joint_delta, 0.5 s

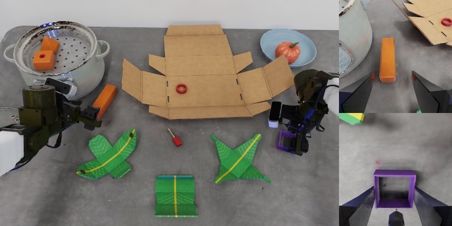R joints -6 114 83 -57 0 -73, 375 -340 16, -1 -1 -100, 94 -35 0, 53. L joints -6 94 50 8 13 11, 437 217 92, 73 -31 -61, -39 -92 -1, 52. Camera 1 9 689, 57 -1 -82, -1 -100 1

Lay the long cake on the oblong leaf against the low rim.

R500500500500500500459 L506521470569496489501
